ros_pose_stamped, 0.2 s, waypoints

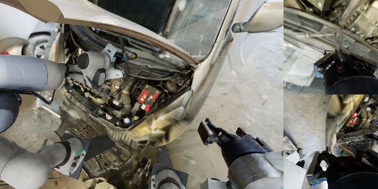R 345 -362 1204, 48 2 -88, 3 100 3, 87. L 633 131 855, 48 -19 -86, -25 91 -33, 16. Camera 305 -181 1631, 17 18 -97, 26 -96 -13
right_pose: {position: {x: 0.3454, y: -0.3624, z: 1.2045}, orientation: {x: 0.018, y: 0.969, z: 0.013, w: 0.248}}
right_gripper: {position: 0.0875}
left_pose: {position: {x: 0.6329, y: 0.1314, z: 0.8554}, orientation: {x: -0.162, y: 0.951, z: -0.136, w: 0.227}}
left_gripper: {position: 0.0164}

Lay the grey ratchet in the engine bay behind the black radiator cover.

left_pose: {position: {x: 0.6026, y: 0.1442, z: 0.8961}, orientation: {x: -0.167, y: 0.951, z: -0.136, w: 0.220}}
left_gripper: {position: 0.0000}
